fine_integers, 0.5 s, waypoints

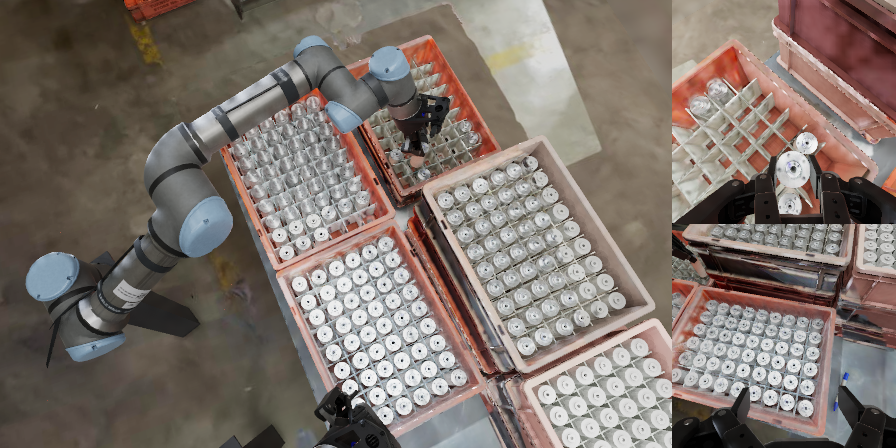R 375 -362 420, 52 2 -85, 0 -100 -2, 88. L 890 18 177, 20 -35 -92, -86 -51 0, 35. Camera 370 -273 1265, 19 24 -95, 78 -63 0
37550,-36177,41994,-30031,18,-8429,8758,89017,1773,17689,25104,-14302,5234,3485

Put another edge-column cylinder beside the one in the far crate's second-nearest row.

37551,-36177,41997,-30031,18,-8430,8760,89026,1779,15641,25105,-14317,5295,0
